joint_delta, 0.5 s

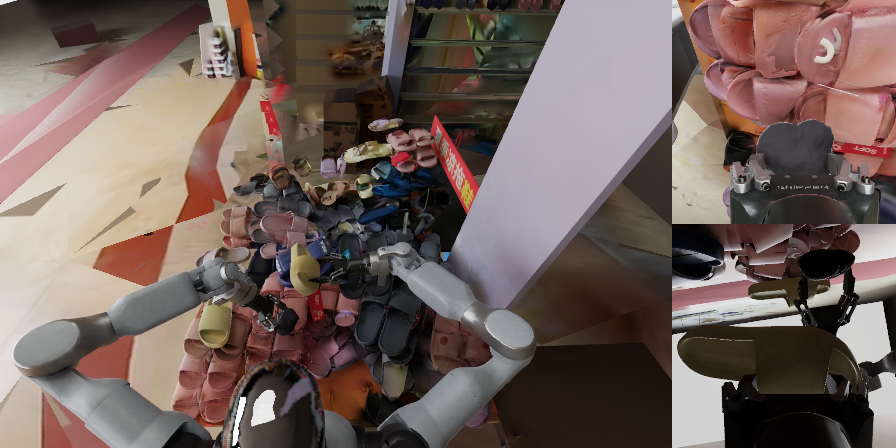R joints -133 -37 89 92 -78 0 59, 479 -28 476, -3 99 -13, -99 -1 16, 77. L joints 119 35 -83 -111 110 -31 -49, 391 56 319, -3 -56 -83, 100 -3 -1, 71. Camera -101 -65 1274, 70 -5 -71, -4 -100 3

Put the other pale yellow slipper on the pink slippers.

R526493493511470524491473 L495551548493507514541474
